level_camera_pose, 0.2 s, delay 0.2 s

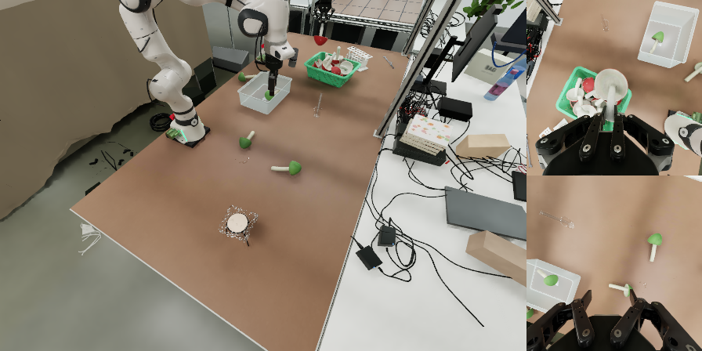R 32 552 906, -3 100 3, -17 2 -98, 80. L 381 533 1632, -2 96 -28, -97 5 25, 19. Camera 874, -2 80 59, 100 2 0
R508638477497600503483502402080 L595633658498596472403505525019

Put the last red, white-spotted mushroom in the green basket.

R509638475500600500485500401080 L599633664493596473403501526000
